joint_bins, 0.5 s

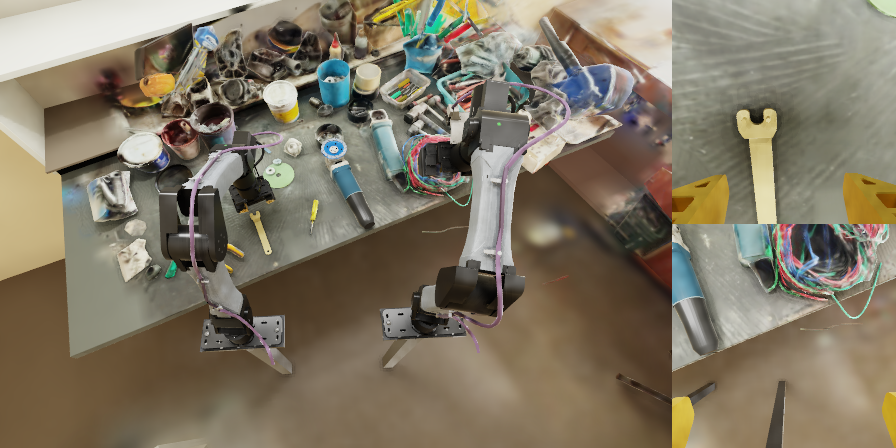R joints -13 77 97 -84 -7 -11, 269 -277 308, 44 1 -90, -1 -100 -2, 93. L joints -5 102 73 -54 0 -24, 346 199 80, 12 -1 -99, 33 -94 4, 54. Camera -197 -13 925, 48 -1 -88, -6 -100 -2

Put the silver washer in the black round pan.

128 128 128 128 128 128 255 127 157 160 142 124 142 148
